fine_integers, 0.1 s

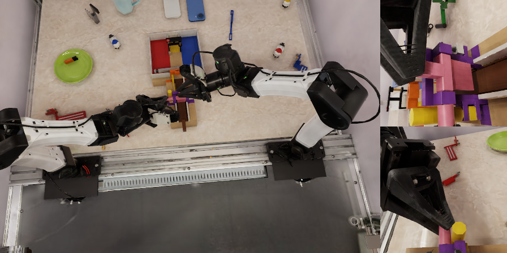R 199 -6 143, -9 94 -34, 98 4 -17, 18. L 188 52 111, 59 -69 -42, -61 -4 -79, 12. Camera -143 -11 912, 28 -2 -96, -8 -100 0
19890,-611,14347,-14843,-13649,-8494,1763,18789,5188,11125,-14704,21042,-16236,1231

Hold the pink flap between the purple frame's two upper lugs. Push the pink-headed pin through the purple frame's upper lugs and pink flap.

19890,-610,14316,-14853,-13649,-8502,1677,18794,5162,11134,-14708,21050,-16226,8
